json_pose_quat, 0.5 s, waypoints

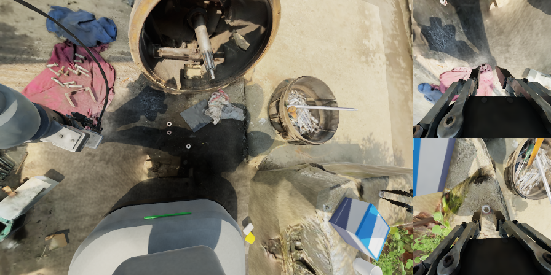R 108 -727 400, 0 -1 -100, 94 -34 1, 24. L 328 250 188, 1 1 -100, -91 42 0, 35. Camera 284 1 759, 5 -24 -97, 0 -97 24
{"right": {"position": [0.108, -0.727, 0.400], "rotation": [0.003, 0.818, 0.576, 0.000], "gripper": 0.024}, "left": {"position": [0.328, 0.250, 0.188], "rotation": [0.004, -0.536, 0.844, 0.001], "gripper": 0.035}}

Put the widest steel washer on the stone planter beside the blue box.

{"right": {"position": [0.107, -0.727, 0.390], "rotation": [0.002, 0.817, 0.576, -0.001], "gripper": 0.018}, "left": {"position": [0.328, 0.250, 0.187], "gripper": 0.036}}
